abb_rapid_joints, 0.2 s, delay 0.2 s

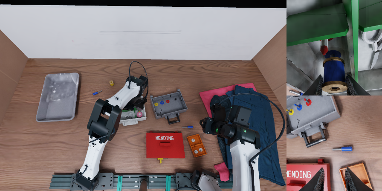R joints -20 64 52 -56 -22 -9, 250 -276 175, 47 23 -85, -6 -96 -29, 22. L joints -29 135 107 -74 -21 65, 388 122 45, 0 42 -91, -100 7 3, 25. Camera 41 18 876, 45 -1 -89, 0 -100 1
T_ROB_R: MoveAbsJ [-20.1,63.8,52.1,-55.7,-22.5,-8.6], vmax, fine, tool0;
T_ROB_R: g_MoveTo 22.4;
T_ROB_L: MoveAbsJ [-28.6,135.5,107.0,-73.5,-21.4,65.0], vmax, fine, tool0;
T_ROB_L: g_MoveTo 25.1;

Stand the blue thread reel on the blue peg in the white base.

T_ROB_R: g_MoveTo 22.3;
T_ROB_L: MoveAbsJ [-28.7,134.8,107.3,-74.0,-21.2,64.9], vmax, fine, tool0;
T_ROB_L: g_MoveTo 40.1;
